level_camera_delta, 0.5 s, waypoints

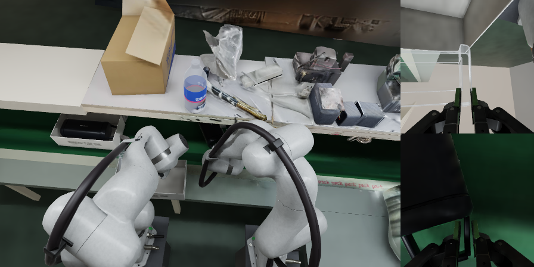R 155 1187 655, -5 88 48, 99 0 10, 21. L -321 1025 394, -79 57 -24, 30 1 -95, 18. Camera 1225, 1 85 52, 100 -1 0

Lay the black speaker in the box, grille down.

R500515508501501500501 L500540502500499499483
